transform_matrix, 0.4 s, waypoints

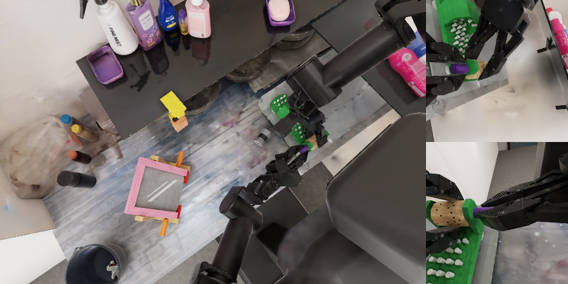R 141 -276 62, -58 -14 -80, 81 -1 -59, 44. L 142 -211 65, 9 -95 -31, -97 0 -26, 19. Camera 188 155 950, 18 -12 -98, -56 -83 0
right matrix: -0.077 0.810 -0.582 0.141 0.990 -0.005 -0.138 -0.276 -0.115 -0.587 -0.801 0.062; gripper: 0.044
left matrix: -0.243 -0.966 0.086 0.142 -0.323 -0.003 -0.946 -0.211 0.914 -0.258 -0.312 0.065; gripper: 0.019

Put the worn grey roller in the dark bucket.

right matrix: -0.080 0.811 -0.580 0.141 0.991 0.004 -0.131 -0.273 -0.104 -0.586 -0.804 0.062; gripper: 0.059
left matrix: -0.243 -0.966 0.086 0.143 -0.323 -0.002 -0.946 -0.211 0.914 -0.258 -0.312 0.066; gripper: 0.040
